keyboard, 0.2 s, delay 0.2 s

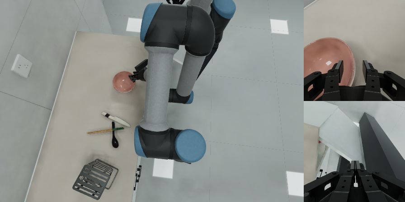R 146 783 809, 6 93 -36, 98 1 19, 1. L -120 925 439, -65 68 34, 65 27 71, 34. Camera 1371, 0 96 27, 100 0 0

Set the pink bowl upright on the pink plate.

R> x1 L> a1 f1 w1 x1
